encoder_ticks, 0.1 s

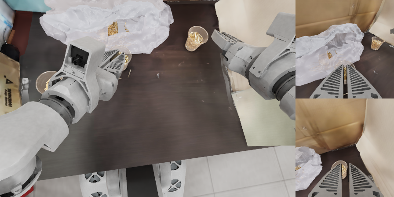R joints -80 4 8 -136 19 -70 -13, 575 -246 121, 83 -1 -56, -13 -98 -18, 20. L joints 77 22 17 -127 -18 56 -3, 548 41 77, 72 -41 -56, -50 -87 0, 8. Camera 309 40 478, 26 -16 -95, -11 -98 13
1133,2092,2135,496,2259,1254,1903,20,2926,2300,2241,600,1838,2681,2015,8

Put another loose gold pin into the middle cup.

1133,2092,2135,496,2259,1254,1903,20,2929,2300,2235,585,1836,2696,2014,8
